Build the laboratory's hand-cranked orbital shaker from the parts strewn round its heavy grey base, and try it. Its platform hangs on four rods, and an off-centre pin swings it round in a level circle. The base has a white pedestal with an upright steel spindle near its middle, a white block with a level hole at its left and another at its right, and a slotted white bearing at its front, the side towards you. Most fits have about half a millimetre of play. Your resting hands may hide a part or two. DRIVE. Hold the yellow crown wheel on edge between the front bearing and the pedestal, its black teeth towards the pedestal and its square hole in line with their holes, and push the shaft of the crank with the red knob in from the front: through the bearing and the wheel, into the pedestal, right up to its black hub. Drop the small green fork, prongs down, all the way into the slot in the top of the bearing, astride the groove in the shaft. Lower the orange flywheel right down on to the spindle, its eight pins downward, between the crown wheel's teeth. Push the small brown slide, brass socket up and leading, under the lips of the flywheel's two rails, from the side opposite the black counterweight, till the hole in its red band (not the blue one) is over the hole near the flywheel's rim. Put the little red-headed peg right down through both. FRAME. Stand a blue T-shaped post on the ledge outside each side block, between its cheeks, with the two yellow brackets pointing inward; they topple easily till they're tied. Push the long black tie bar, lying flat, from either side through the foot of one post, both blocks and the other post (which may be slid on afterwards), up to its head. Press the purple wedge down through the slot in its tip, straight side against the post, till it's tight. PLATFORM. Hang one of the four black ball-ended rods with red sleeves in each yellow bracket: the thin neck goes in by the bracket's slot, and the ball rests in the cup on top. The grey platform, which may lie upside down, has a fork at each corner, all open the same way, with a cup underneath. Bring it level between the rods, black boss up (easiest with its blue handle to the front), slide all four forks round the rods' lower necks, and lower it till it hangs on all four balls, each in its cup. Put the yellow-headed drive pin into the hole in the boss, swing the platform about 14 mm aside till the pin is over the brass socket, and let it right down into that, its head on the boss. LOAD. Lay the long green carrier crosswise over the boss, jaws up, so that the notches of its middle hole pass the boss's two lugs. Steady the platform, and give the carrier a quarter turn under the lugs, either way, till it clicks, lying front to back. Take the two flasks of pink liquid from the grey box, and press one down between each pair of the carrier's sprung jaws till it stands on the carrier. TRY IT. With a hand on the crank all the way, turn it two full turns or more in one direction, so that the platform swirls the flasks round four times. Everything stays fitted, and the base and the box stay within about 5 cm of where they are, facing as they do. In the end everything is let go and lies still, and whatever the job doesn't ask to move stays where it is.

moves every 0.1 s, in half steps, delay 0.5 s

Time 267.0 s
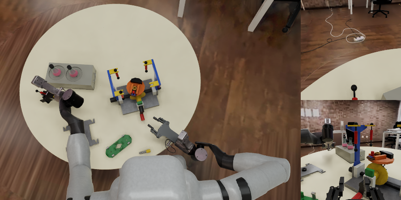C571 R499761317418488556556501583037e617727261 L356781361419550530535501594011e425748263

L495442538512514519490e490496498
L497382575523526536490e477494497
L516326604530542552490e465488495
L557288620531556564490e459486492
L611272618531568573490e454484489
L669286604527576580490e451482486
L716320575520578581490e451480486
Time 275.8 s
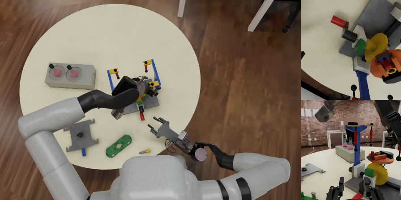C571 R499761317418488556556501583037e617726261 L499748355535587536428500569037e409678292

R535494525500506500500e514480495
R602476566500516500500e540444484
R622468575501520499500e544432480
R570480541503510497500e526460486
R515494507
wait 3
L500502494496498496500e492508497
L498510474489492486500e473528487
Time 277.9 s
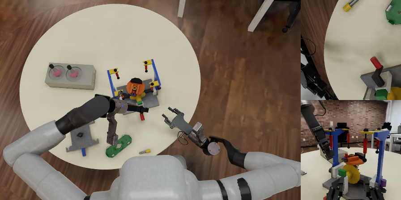C571 R516757328424488563564500577037e623717259 L488754328554582518418548531037e389699271

L496502496
hold
hold
hold
hold
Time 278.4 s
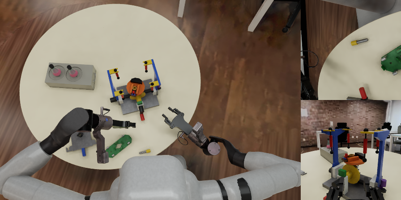C571 R516757328424488563564500577037e623717259 L475757311555583509416555504037e380702252

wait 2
L494504500e499500496
L483510500497496500500e496502484
L468518495496490501500e494504470
L448526492493484504500e491504456
L432534485491482508500e487498446
L418542479488480511500e487492440
L404546470487478515500e489482436
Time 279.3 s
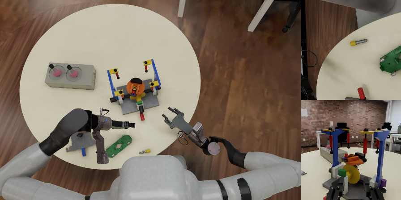C571 R516757328424488563564500577037e623717259 L474757310555583510416555503037e379702251

L393546461485478520500e489470436
L391544453487482524500e490460440
L389542448485486528500e494450450
L392536443484490529500e495444463
L399524447485492531500e499440473
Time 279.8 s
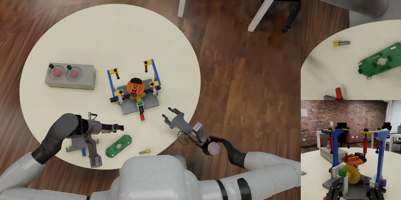C571 R516757328424488563564500577037e623717259 L456766307546588512413547484037e377700238

L409516449487496529500e500442483
L426508457488502525500e501444496
L439508462488504522500e503446509
L451508464487506521500e503452514
L467506471490506515500e503468514
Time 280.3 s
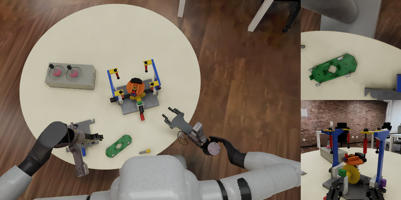C571 R516757328424488563564500577037e623717259 L431774296525597506408525470037e375690228

L483504483494504508500e501482507
L493502493e500492503
hold
hold
hold
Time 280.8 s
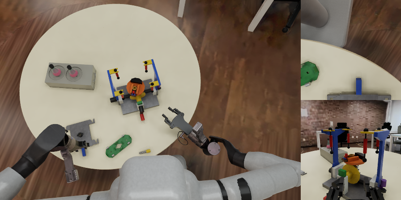C571 R516757328424488563564500577037e623717259 L414776287503600496404502471037e375679227

hold
L501510501e499516499
L501534504501502499500e495558491
L501564501e496604482
L506580494e506628475
L510578490e516624471
L512558486497496497500e516588476
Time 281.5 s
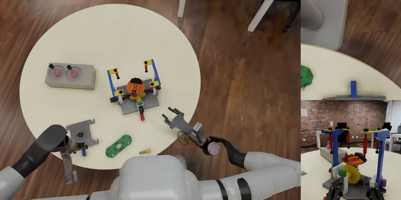C571 R516757328424488563564500577037e623717259 L413777286501600495404500472037e376679227

L509526492e510538490
L506508497
hold
hold
hold
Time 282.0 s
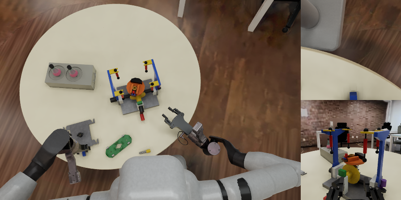C571 R516757328424488563564500577037e623717259 L413792286501600496404500473037e376700223

hold
L499500499499500499464
L499500499499500499464
L500500500500500500476
L501500501500500500487
L500500500500500500487
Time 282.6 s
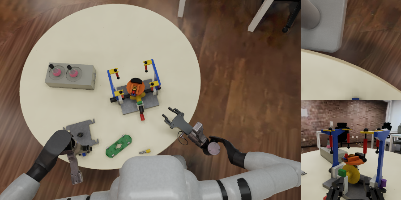C571 R516757328424488563564500577037e623717259 L414794285501600495404500472037e378704222

L501500501500500500487
L500486500
L500474500
L499468504
L499468504e488436517
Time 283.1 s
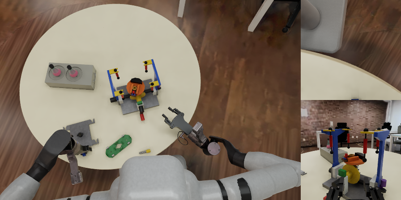C571 R516757328424488563564500577037e623717259 L414794285502600495404500472014e377704222

L500468503e488428520
L494466503
L497468503
L497468503
L499478504e500452511
